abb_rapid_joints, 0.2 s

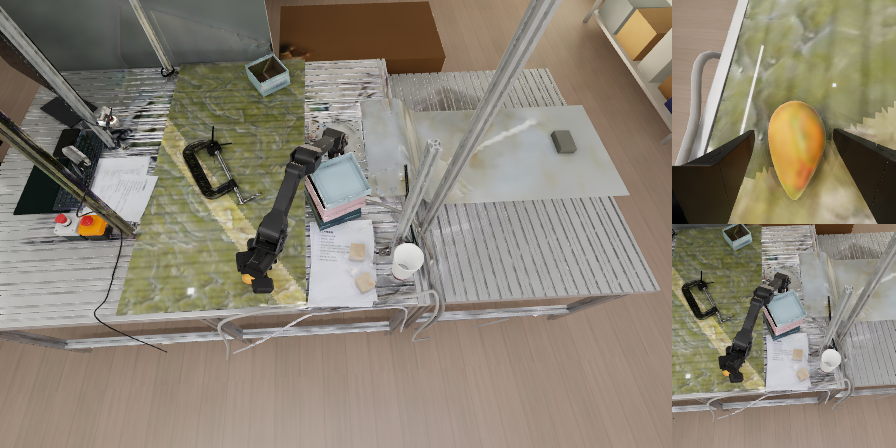R joints -22 148 126 -44 23 51, 276 519 30, 50 20 -84, 24 -97 -9, 72. Camera 2 865 1084, 0 -45 -89, -100 0 0
MoveAbsJ [-21.5,147.7,125.8,-44.2,22.8,51.0], vmax, fine, tool0;
g_MoveTo 71.6;

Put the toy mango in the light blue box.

MoveAbsJ [-21.5,148.7,126.2,-44.5,22.6,50.6], vmax, fine, tool0;
g_MoveTo 65.4;
